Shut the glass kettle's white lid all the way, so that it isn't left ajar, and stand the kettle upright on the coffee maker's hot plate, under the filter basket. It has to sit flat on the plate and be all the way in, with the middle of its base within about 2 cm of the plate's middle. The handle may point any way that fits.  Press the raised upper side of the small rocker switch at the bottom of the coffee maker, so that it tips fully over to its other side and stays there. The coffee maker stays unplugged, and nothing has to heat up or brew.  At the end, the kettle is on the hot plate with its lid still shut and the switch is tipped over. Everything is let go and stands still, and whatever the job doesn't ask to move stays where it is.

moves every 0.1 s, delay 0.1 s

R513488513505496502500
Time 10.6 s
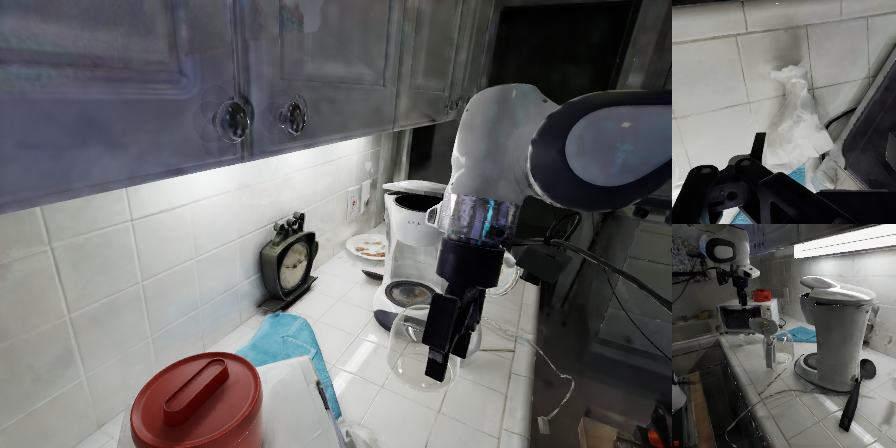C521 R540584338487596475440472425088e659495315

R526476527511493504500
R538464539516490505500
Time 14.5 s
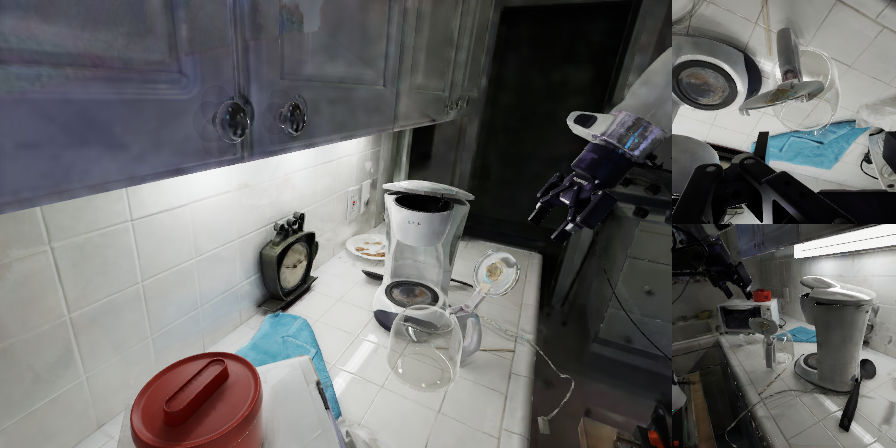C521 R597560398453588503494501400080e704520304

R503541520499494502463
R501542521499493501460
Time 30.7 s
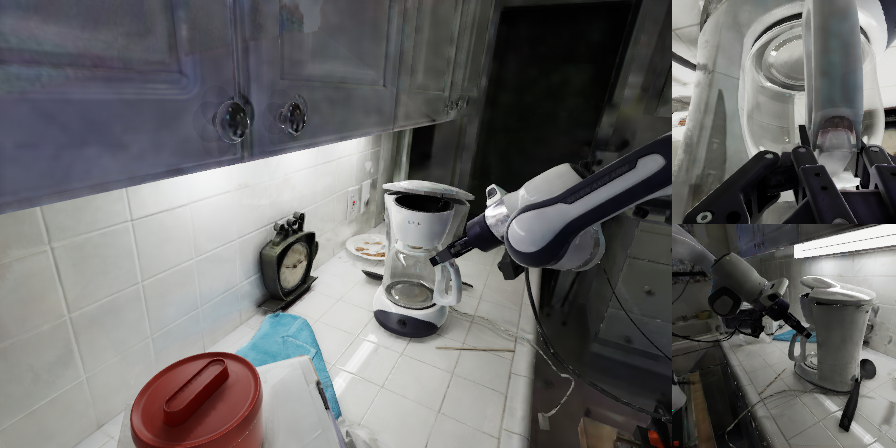C521 R565594439451571550428500430029e655495333

R501502499
R501502499
R501502499
R501502499
R501501499
R501502499
R501502499
R501501499
R501502499
R501502499
R501501499
R501501499
R501502499
R501501499499500499520
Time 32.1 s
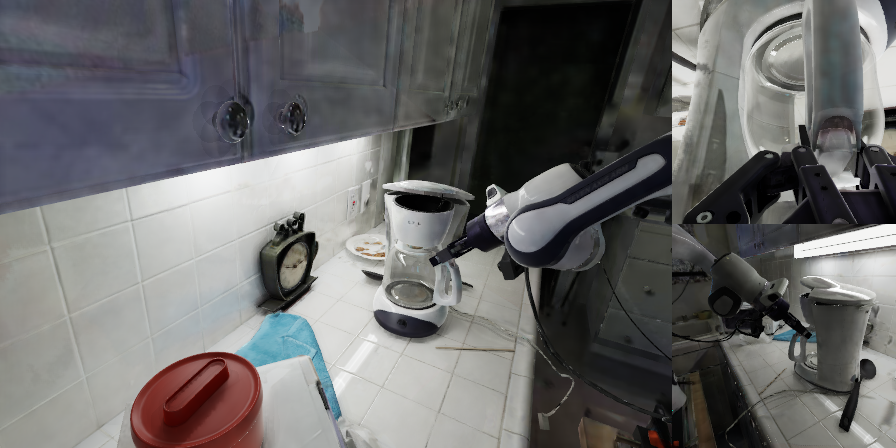C521 R565594439451571550428500430029e655495333

R501501499499500499520
R501501499499500499520
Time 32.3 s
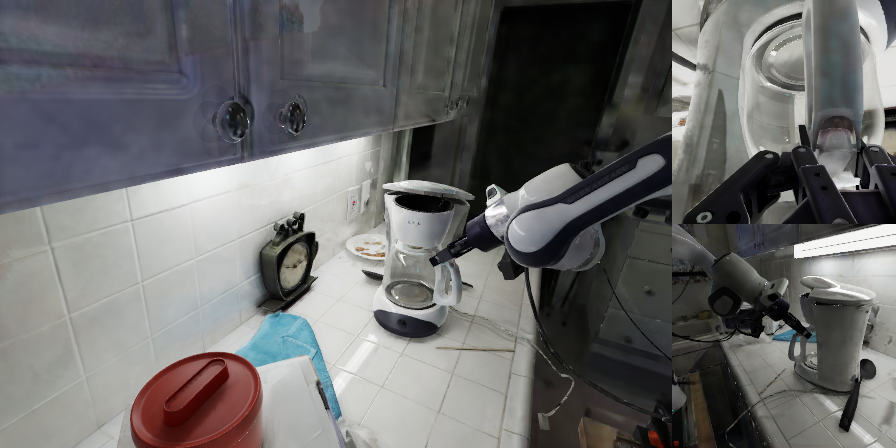C521 R565594439451571550428500430032e655495333

R501501499499500500512
hold
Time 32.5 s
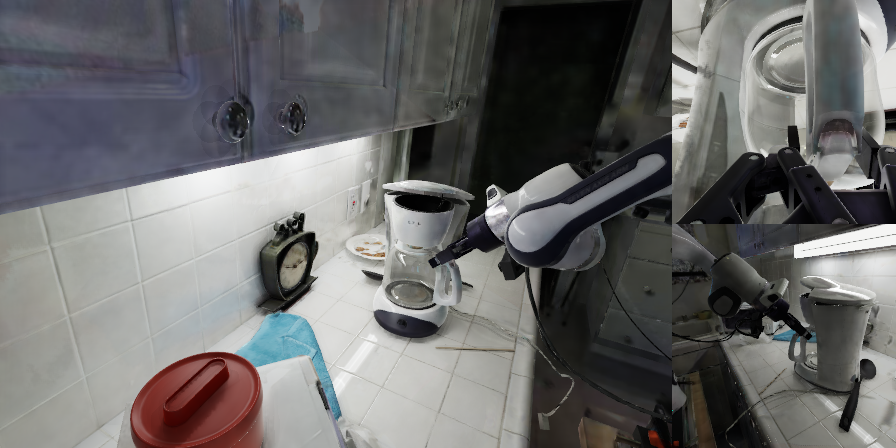C521 R566594439452572550428500430049e655495333

hold
hold
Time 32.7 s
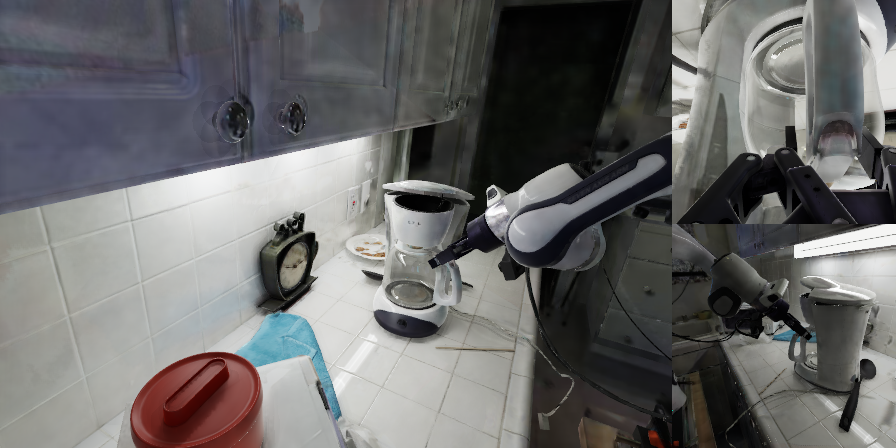C521 R566595439452572550428500430048e655495333

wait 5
R512497487
R526495475
R538494463
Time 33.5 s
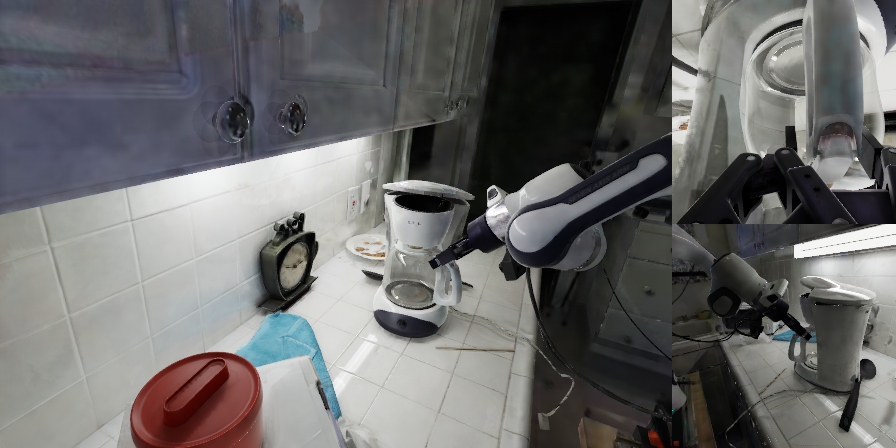C521 R567595438452572550428500430048e656495332

R545492454
R534495448497502499494
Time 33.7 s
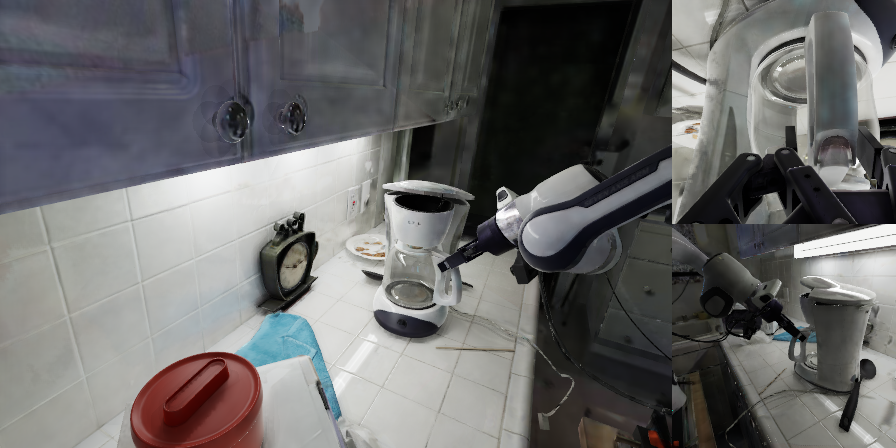C521 R572595434453573550428501430048e660495327

R521500443494505497494
R499508445490509493485
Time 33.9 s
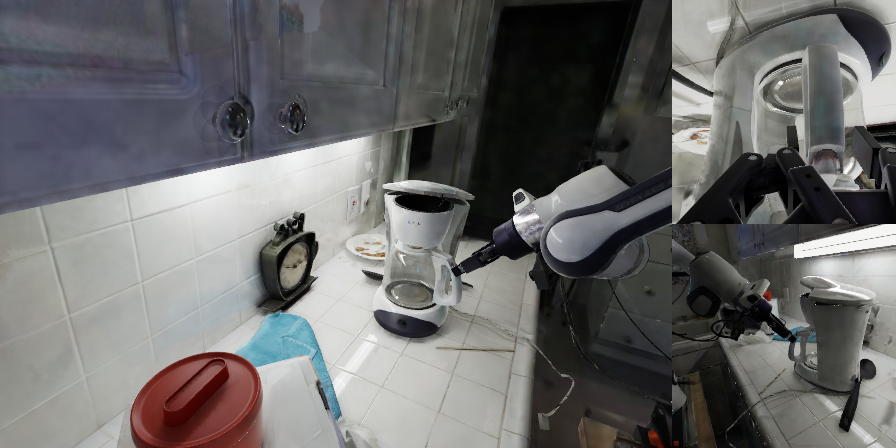C521 R577594427453574549428500431044e664496318

R484516450488512489489
R474522458486516488482
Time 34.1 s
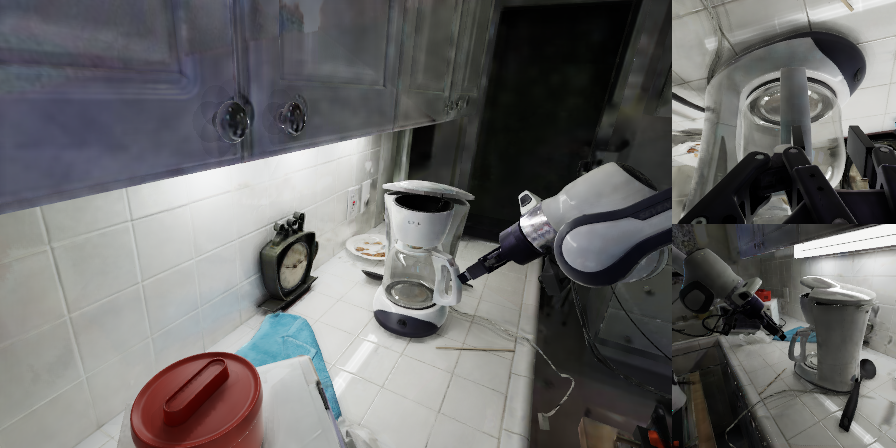C521 R576594418457578546426499433035e663496309

R469526466486518487490
R467526482488521489485
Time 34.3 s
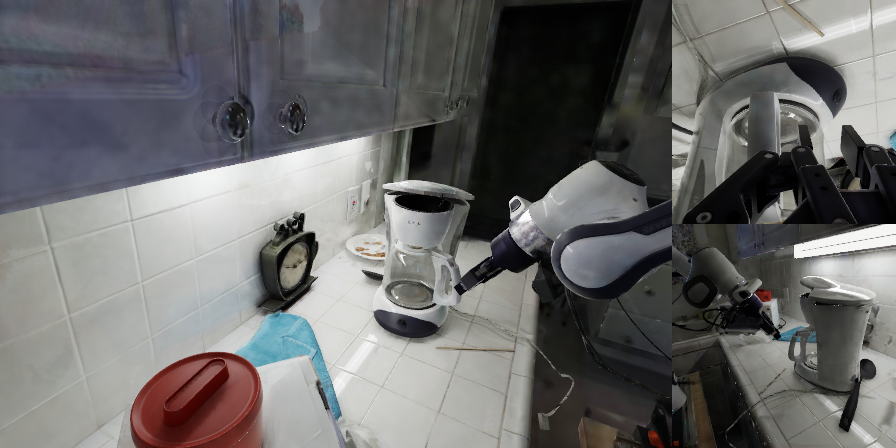C521 R572597411465583543422499438025e658496303

R464526495490523491493
R463528510492526494491
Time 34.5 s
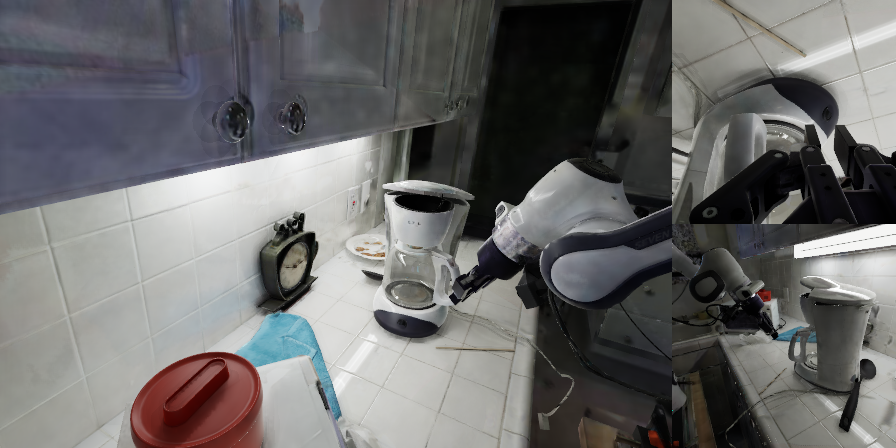C521 R567600407474587541416501446016e651496300

R462529519494527497500
R460530524495527499494
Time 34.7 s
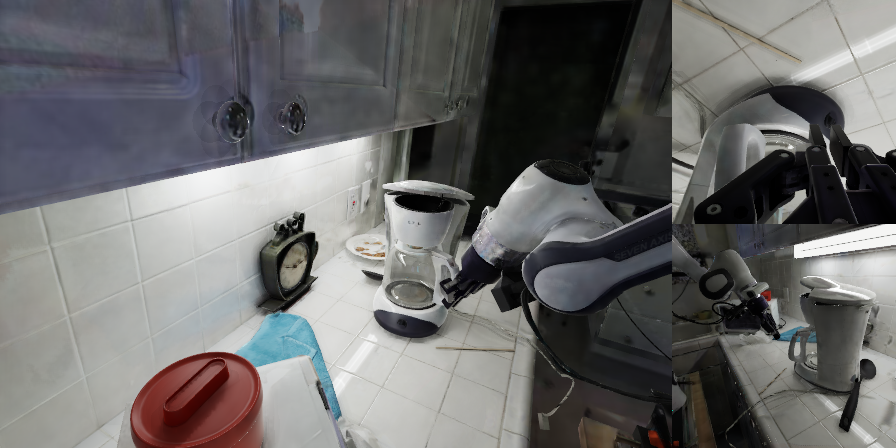C521 R564603407483589542410504456011e643495302

R458530525495527500500
R456528524495527501494
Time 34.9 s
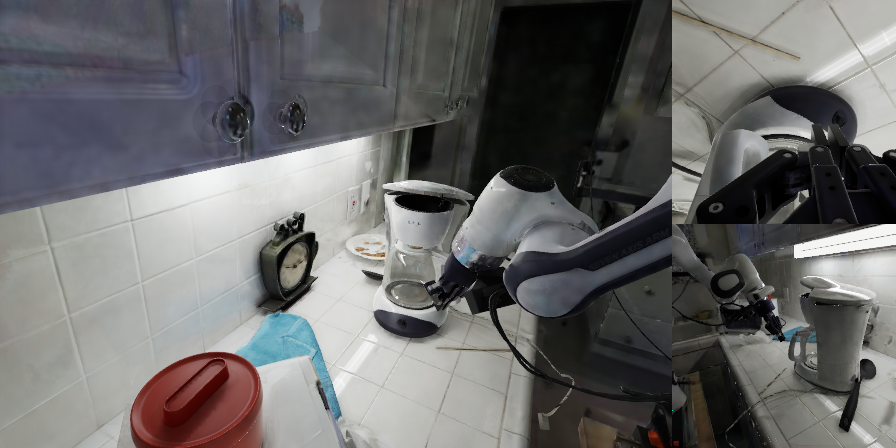C521 R560607411491589544405506469008e636495308

R453527523495527502500
R454523520495525503494
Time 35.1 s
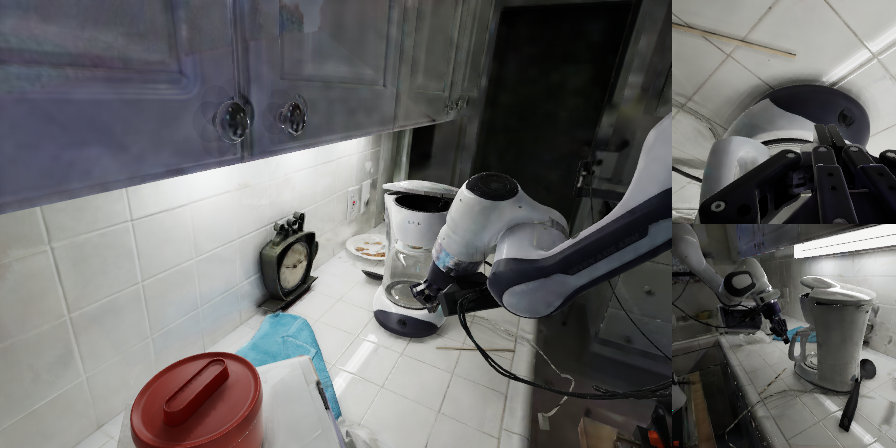C521 R557611414500589545402509481004e631495316

R454521518495522505500
R459518513494518506500
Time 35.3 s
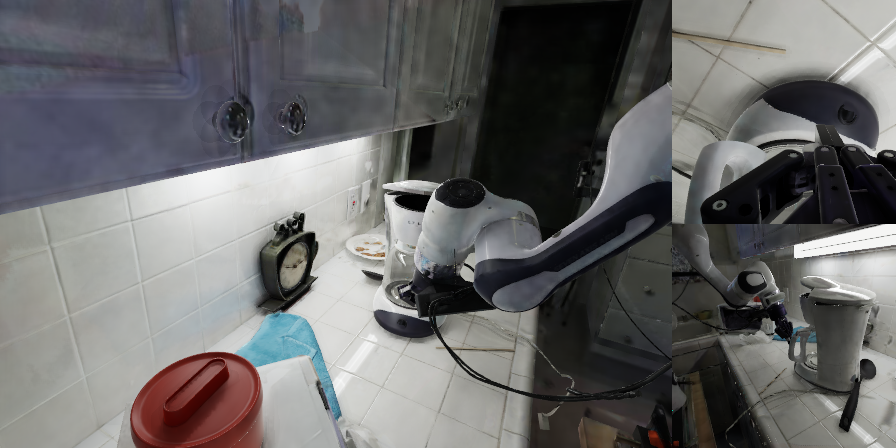C521 R553614418508589545401511496000e630496330

R464516509494514506500
R471513502494509506500
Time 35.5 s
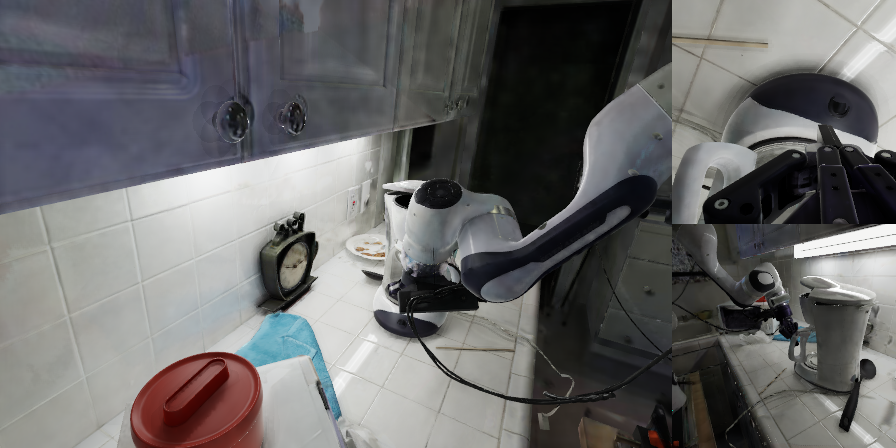C521 R550615421510589544401510502000e630497338

R476509497496505505500
R481506494497503504500
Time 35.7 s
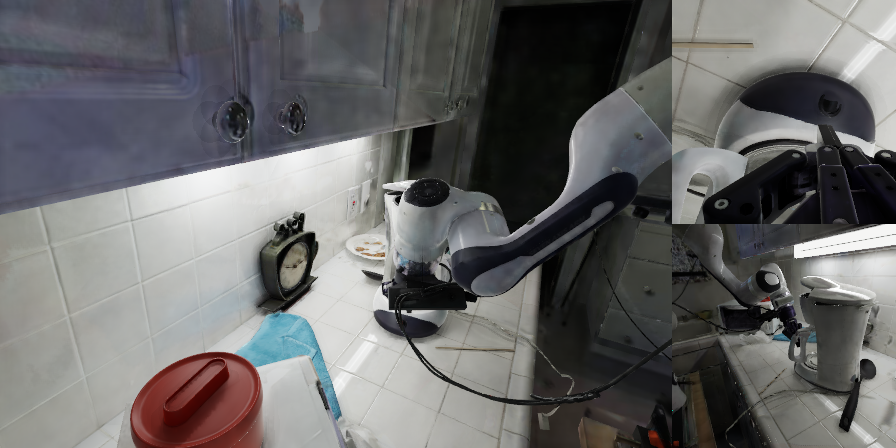C521 R548617422510590542401509505000e631498344

R485504493498502503500
R487503493498502503500
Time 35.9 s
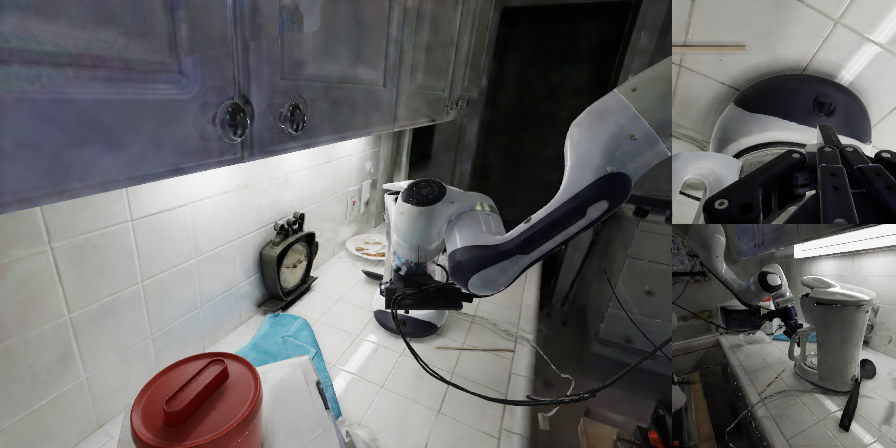C521 R547617422510591541401508506000e631499346

R487503493498501503500
R489503494498501503500
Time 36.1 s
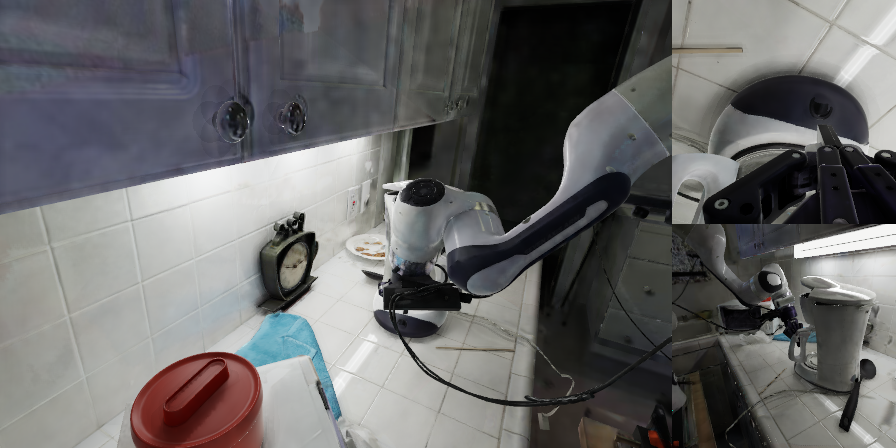C521 R546617422510591541401507507000e631499347

R493503496
R496502499
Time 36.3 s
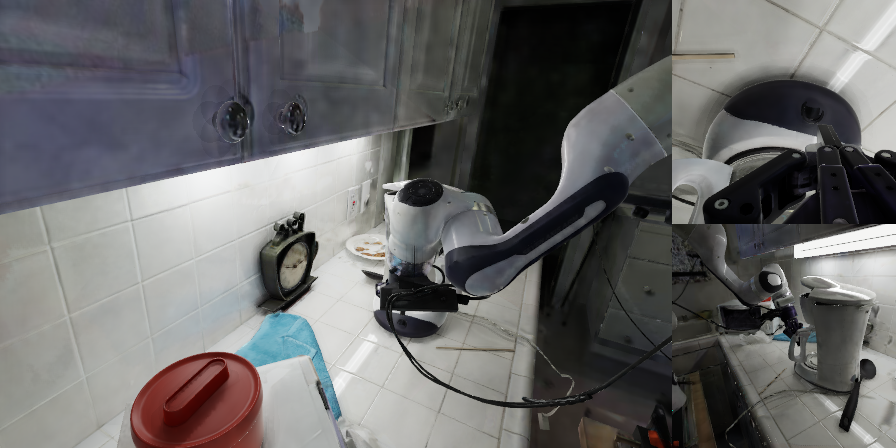C521 R544618421509591541400506507000e630499347

hold
hold
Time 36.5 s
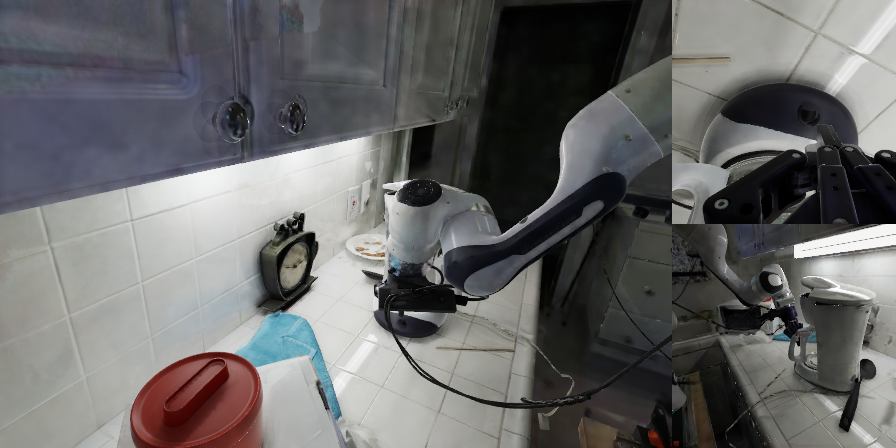C521 R544618421508591540400506508000e630500348

hold
hold
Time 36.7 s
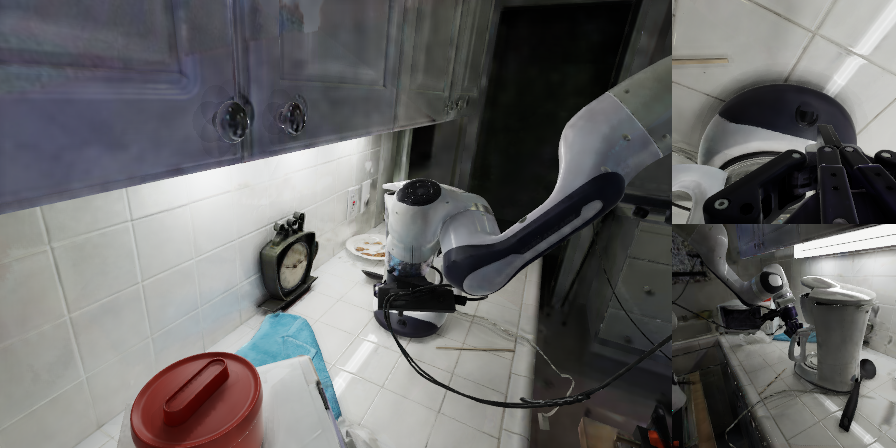C521 R543618421508592539400505508000e630500349

hold
R502503501
R503507502
R503511502500501500500
